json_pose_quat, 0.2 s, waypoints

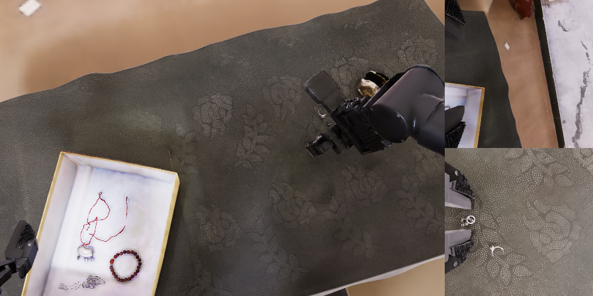R 416 -290 25, 22 11 -97, 42 -91 0, 29. L 376 334 297, 79 -21 -58, -28 -96 -4, 82. Camera 163 13 1165, 25 -7 -97, -28 -96 0
{"right": {"position": [0.416, -0.290, 0.025], "rotation": [0.029, -0.969, -0.216, -0.120], "gripper": 0.029}, "left": {"position": [0.376, 0.334, 0.297], "rotation": [0.049, 0.879, -0.134, 0.455], "gripper": 0.082}}

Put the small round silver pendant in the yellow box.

{"right": {"position": [0.418, -0.290, 0.011], "rotation": [0.023, -0.970, -0.215, -0.116]}}
